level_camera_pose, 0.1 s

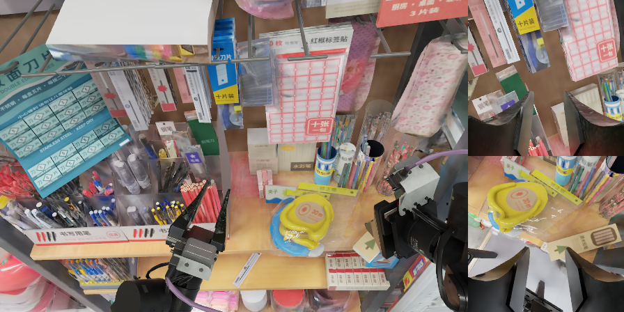R 199 600 305, -37 48 79, 90 -1 43, 42. L -84 515 328, 40 -56 73, 92 29 -28, 35. Camera 1065, -8 78 61, 99 10 0
R550650326463548579590499543042 L479629332540444573592529472035

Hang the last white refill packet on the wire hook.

R550652327463551578590500543042 L478645328541464583589537472036
